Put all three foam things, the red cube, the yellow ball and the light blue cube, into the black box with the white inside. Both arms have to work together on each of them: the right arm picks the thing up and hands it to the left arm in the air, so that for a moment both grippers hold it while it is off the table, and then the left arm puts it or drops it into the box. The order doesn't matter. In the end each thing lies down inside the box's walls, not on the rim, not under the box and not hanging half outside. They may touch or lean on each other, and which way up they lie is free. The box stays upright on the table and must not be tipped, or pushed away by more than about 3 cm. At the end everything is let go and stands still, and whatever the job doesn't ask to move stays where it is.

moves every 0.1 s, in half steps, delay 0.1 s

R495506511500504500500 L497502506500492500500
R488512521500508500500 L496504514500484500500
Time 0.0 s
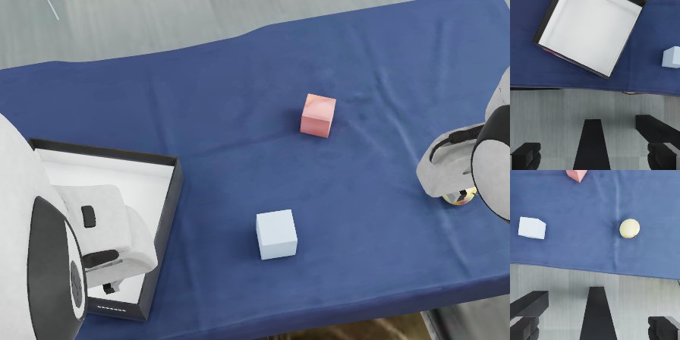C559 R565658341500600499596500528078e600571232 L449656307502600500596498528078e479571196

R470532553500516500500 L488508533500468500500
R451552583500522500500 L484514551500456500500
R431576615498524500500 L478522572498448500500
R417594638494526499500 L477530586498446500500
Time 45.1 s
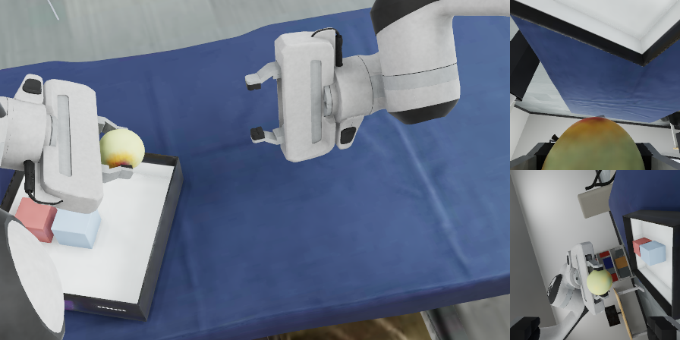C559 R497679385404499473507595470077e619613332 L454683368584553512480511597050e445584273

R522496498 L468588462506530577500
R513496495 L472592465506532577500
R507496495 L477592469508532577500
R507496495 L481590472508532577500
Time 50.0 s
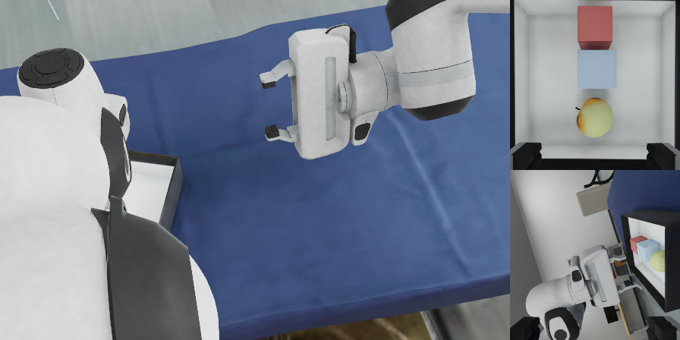C559 R501678385404500471509595471077e621612330 L444701361501600500515500599077e465578271

L500504502
L500504504
L500504504
L500504504
L500504504
L500504504
L500504504
L500504504
L500504504
L500504504
L500502504
L500502504
L500500504
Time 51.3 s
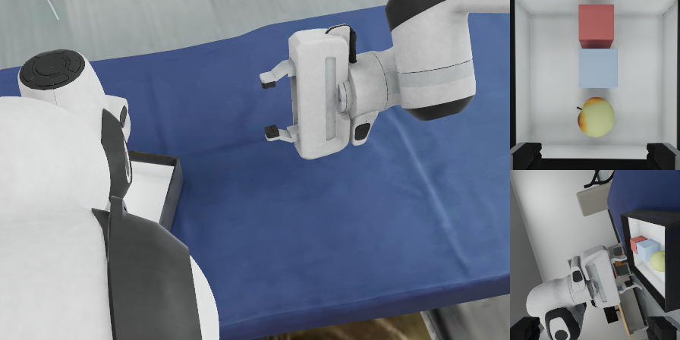C559 R501678385404500471509595471077e621612330 L444702360501600500516500599077e465578271

L500500504
L500500504
hold
hold
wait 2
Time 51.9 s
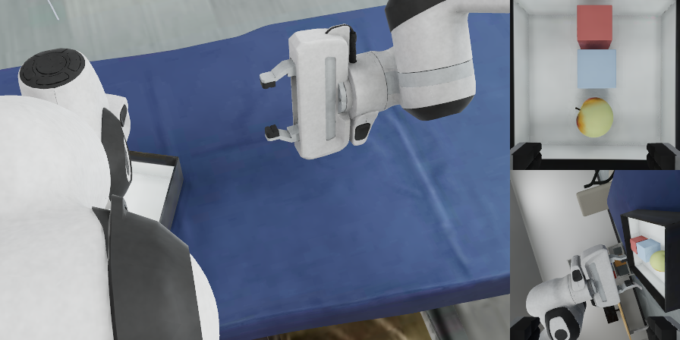C559 R501678385404500471509595471077e621612330 L444702361501600500516500599078e465578271

hold
hold
hold
hold
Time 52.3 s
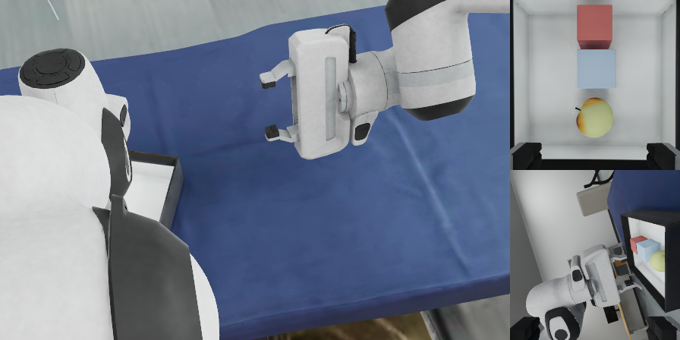C559 R501678385404500471509595471077e620612330 L444702361501600500516500599078e465578271

hold
hold
hold
hold
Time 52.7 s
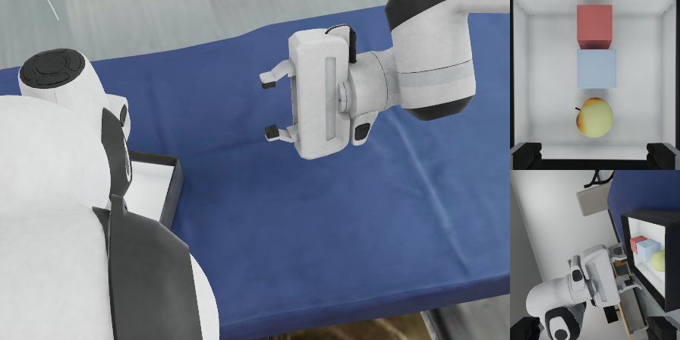C559 R501678385404500471509595471077e620612330 L444702361501600500516500599078e465578271

done
